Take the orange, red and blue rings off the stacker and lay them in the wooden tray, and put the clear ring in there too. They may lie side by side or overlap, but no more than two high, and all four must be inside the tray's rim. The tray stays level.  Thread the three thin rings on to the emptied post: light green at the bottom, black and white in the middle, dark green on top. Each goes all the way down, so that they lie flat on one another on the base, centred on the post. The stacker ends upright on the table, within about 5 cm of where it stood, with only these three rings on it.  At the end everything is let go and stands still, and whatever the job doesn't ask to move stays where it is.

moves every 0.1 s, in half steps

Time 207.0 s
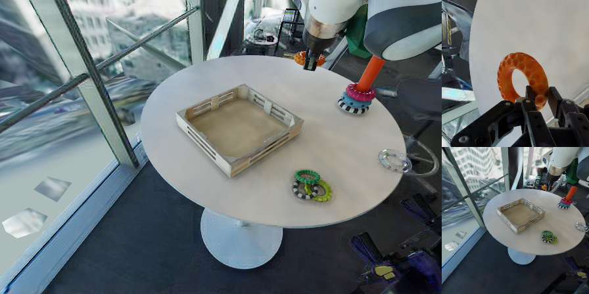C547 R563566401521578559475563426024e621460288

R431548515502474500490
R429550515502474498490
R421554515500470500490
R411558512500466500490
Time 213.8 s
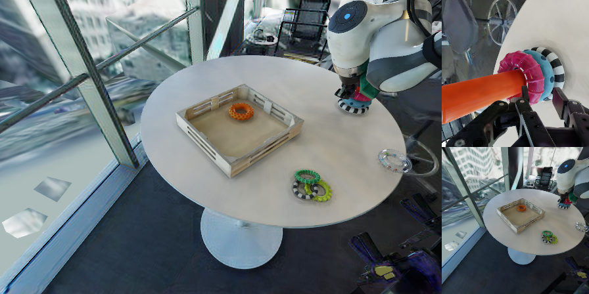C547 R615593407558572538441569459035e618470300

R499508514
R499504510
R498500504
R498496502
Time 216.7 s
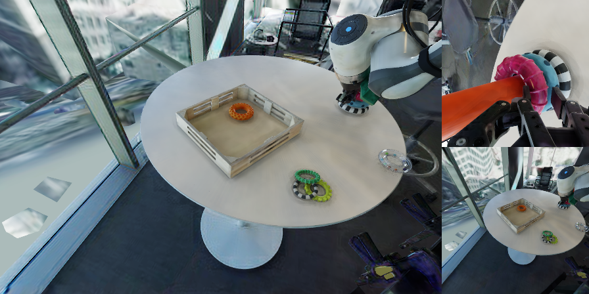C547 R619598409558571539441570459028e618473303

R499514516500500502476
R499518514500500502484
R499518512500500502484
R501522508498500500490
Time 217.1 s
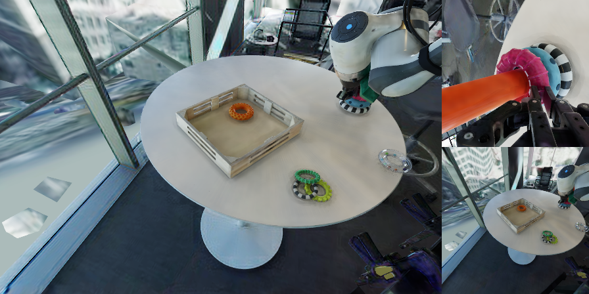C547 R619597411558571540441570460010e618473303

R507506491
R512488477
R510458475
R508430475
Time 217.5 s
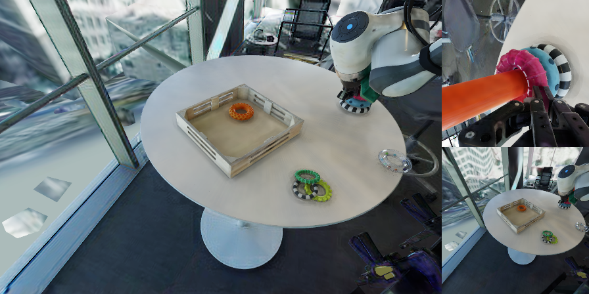C547 R619596411558571540441570460008e619472302

R506390478
R504360478
R504344474
R504340468492500501500
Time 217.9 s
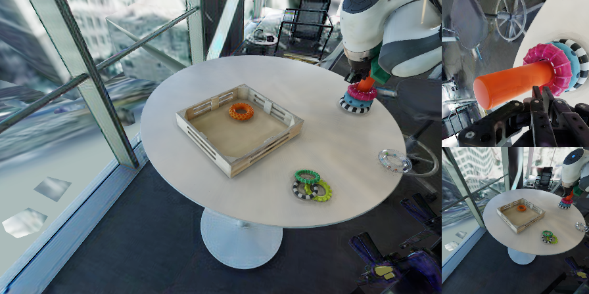C547 R619579412558570542441571461008e622465296

R502348474492500501500
R499358484492500501500
R501404482492500501500
R501444482492502501500
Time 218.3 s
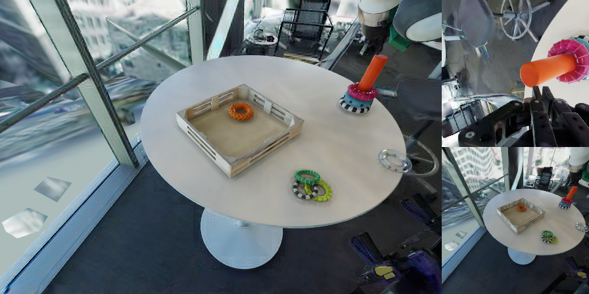C547 R619561413557570542441571462008e626459289

R501476482490502499500
R501492482490502499500
R499492484490500499500
R499492486492500499500
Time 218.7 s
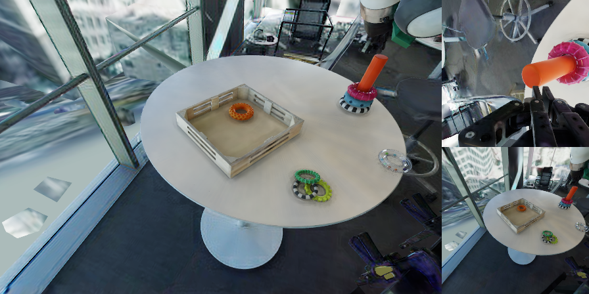C547 R619560412557571541441570460008e627458289

R499490488
R499488492
R500490496
R502492498
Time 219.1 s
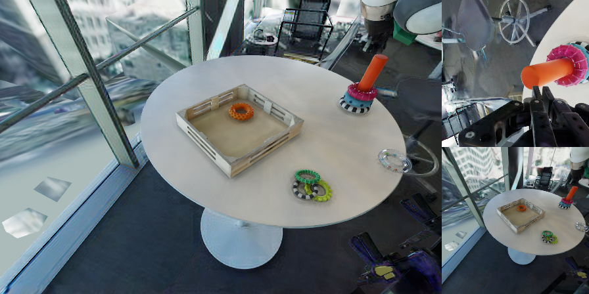C547 R619559411558572539441570459008e627458288

R502496498
hold
hold
hold
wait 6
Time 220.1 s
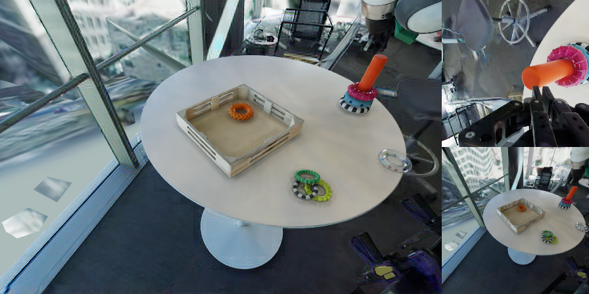C547 R619559410558572539441570459008e627458288

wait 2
R485488491
R471476482
R468506478500500502512
R472540478500502502512
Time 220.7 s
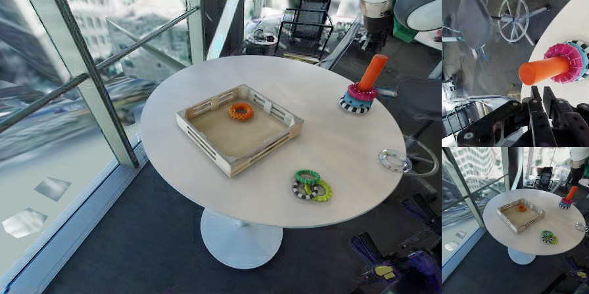C547 R616558409557572540441569458016e627458287

R481572481500502500509
R485594487502504500511
R482606499504502500511
R480610505504500500508
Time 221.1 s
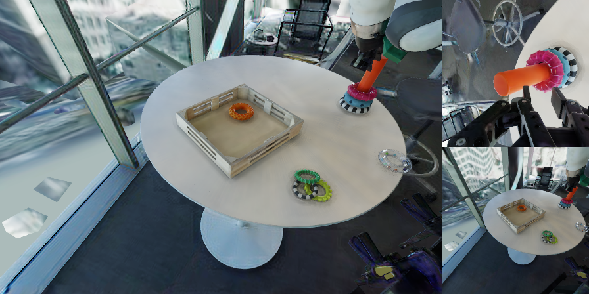C547 R614570404557573537440568458031e625460289

R485584513506498500500
R489576519506498500506
R494566522508498499506
R496562524508498499500
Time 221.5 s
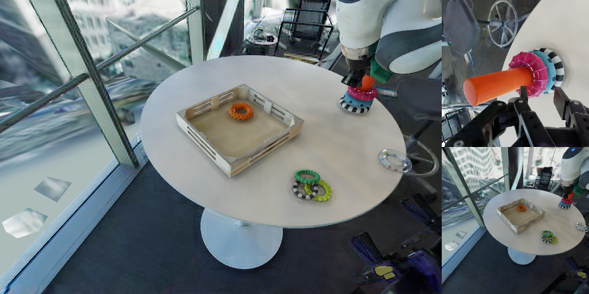C547 R613581403557574536440568458037e622463294

R498558524508498497500
R500548526508498497500
R500540528508498497500
R502532532508498499500
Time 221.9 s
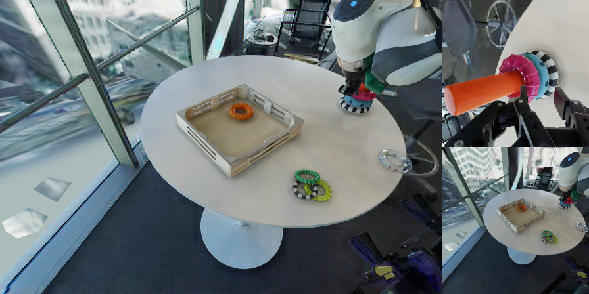C547 R614588403558573536440568458037e620466296

R502528534508498499500
R502524536508498499500
R502524534506498500500
R502526534506496498500
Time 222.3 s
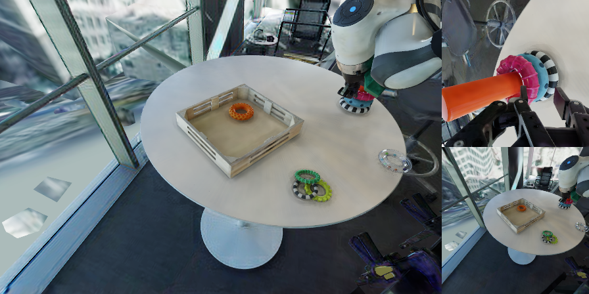C547 R615590404558573536440568458037e620467297

R502526534506496498500
R500522532506496500500
R500516530508498499500
R498512530508498499500
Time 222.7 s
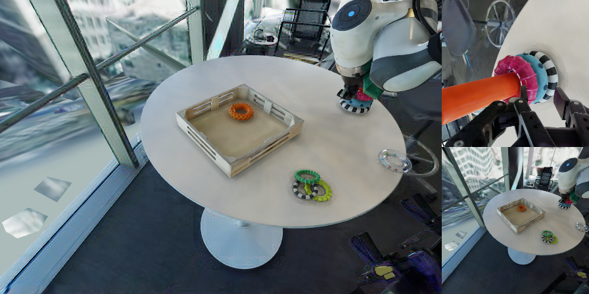C547 R615592404558573536440568458037e619468298

R498508528508498499500
R498508528506498500500
R498510528506498500500
R498510522
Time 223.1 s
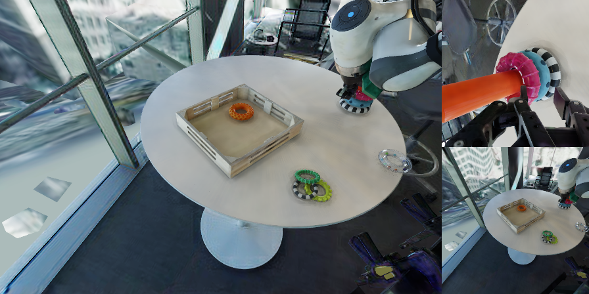C547 R615592406557573538440569459037e619469299

R497508516
R499504508
hold
hold
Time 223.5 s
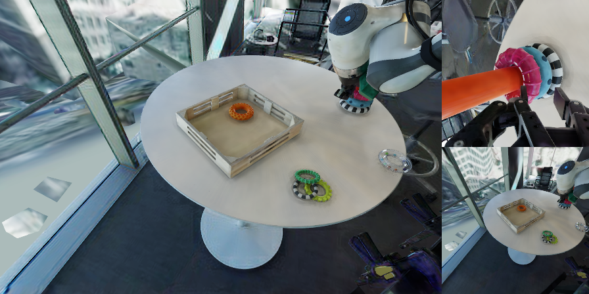C547 R615594408557572539441569459037e618471300

R498496498
R500496496
R500498496
R500498496
R500498496
R502498496
R502498496
R502498496
R502498496
R502498496
R502498496
R502498496
R502498496
R502498496
R510510503
R521520513
R525528518
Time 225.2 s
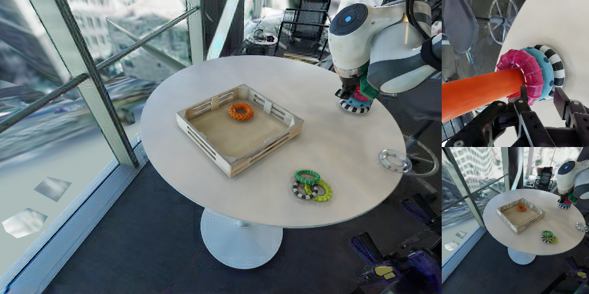C547 R617594408558572539441570460037e618471301

R528538522
R524542524
R520542525
R512532523
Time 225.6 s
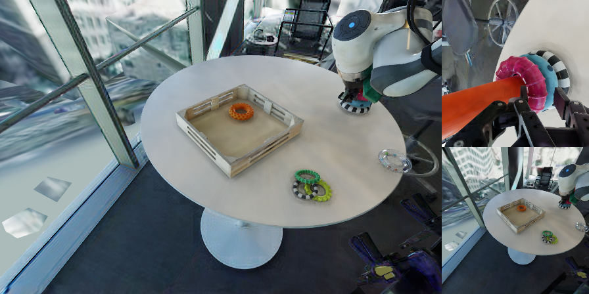C547 R621597409558572538441569459037e618472302

R504524522
R498516522502498502470
R496514522502498502470
R496514522502498500474
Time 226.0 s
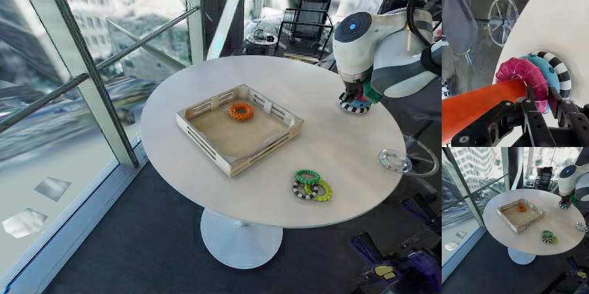C547 R621598410558572538441569459022e618473303

R495516518502498500485
R497520516502498500487
R497518514502498502487
R502500500500500502487
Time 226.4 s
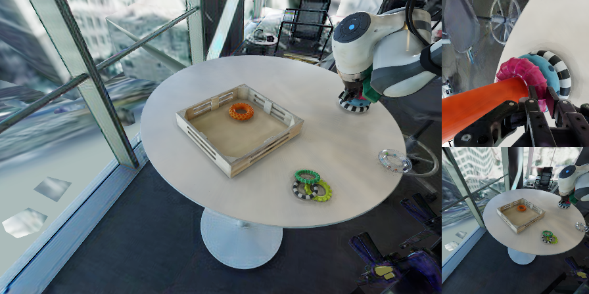C547 R621597411558571540442570460014e618473303

R509484483498500502490
R508458477
R504430478
R502390478
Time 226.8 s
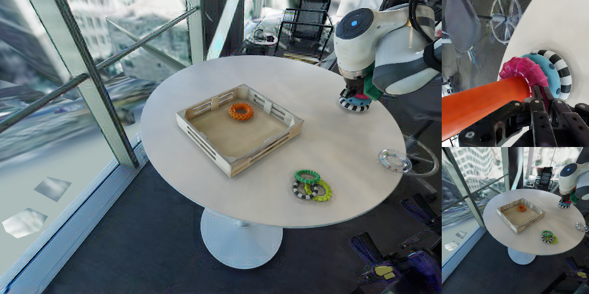C547 R621594412558571541441570460008e619471301

R502360476
R504344470
R506342466494502500500
R504350472492500501500
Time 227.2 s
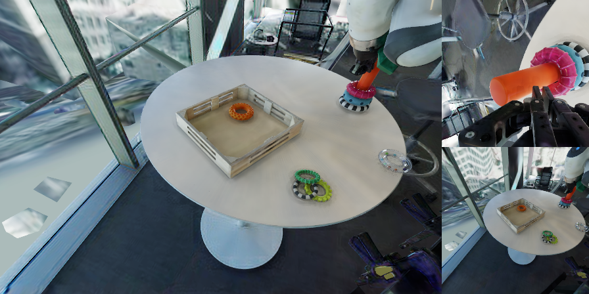C547 R621573413557570542441571462008e623463294

R501360482492500501500
R501406480490500501500
R501444480492500501500
R502476478492502499500
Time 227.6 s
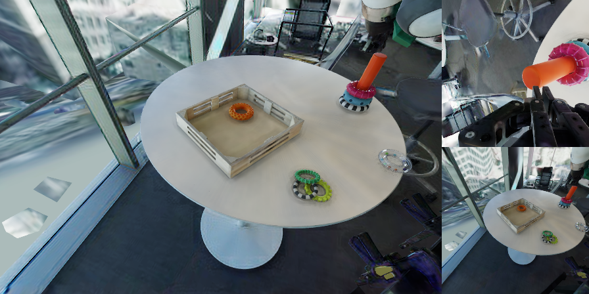C547 R620560414557570542441571462008e627459289

R502492478490502499500
R503494480490502499500
R503494480492502501500
R501490486494500500500
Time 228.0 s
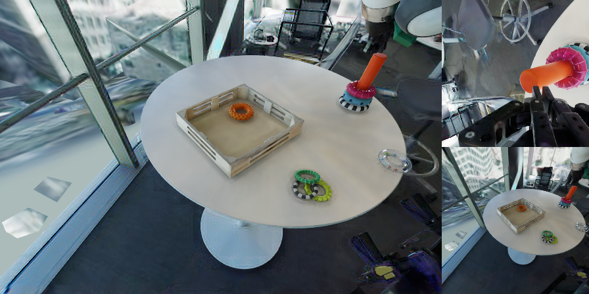C547 R621560412558571540441570460008e627458289

R501488490
R502490494
R502492496
R502498496
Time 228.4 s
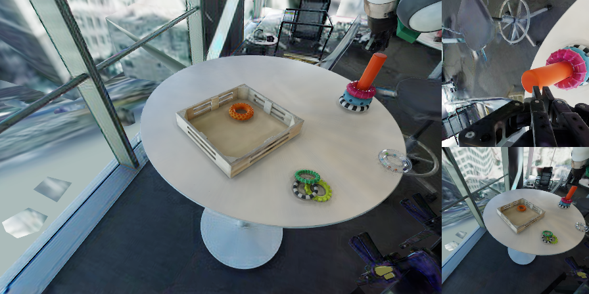C547 R621558411557572539441570459008e627458288

R502502496
R502504496
R502504498
hold
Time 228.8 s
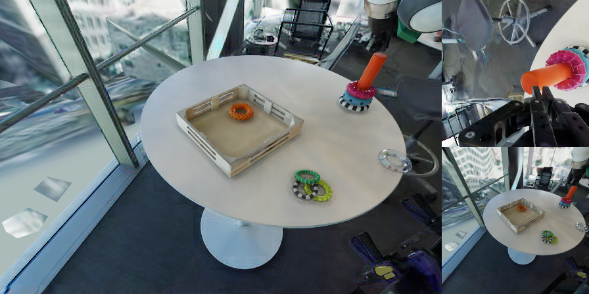C547 R621559411557572539441569459008e627458288

hold
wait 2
R485488491
R471478482
R468508478500500500512
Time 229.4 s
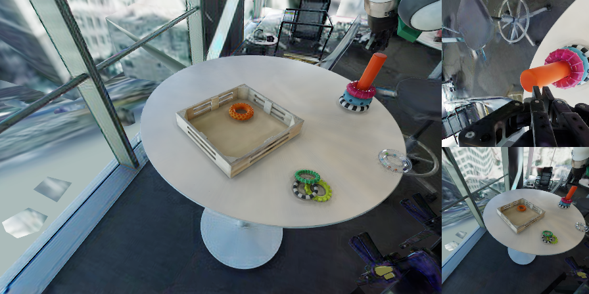C547 R619558410557572540441569458009e627457287

R472544478500502500512
R481574481500502498509
R483596487502504498511
R482606499504502500511
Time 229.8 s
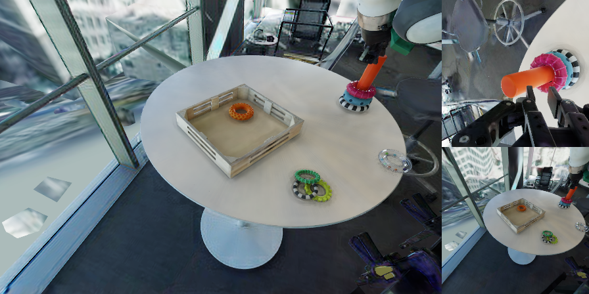C547 R616566405557573537440568457027e626458288

R480608507506500498508
R485582513506500498500
R489576517508500497507
R492568523508500497507
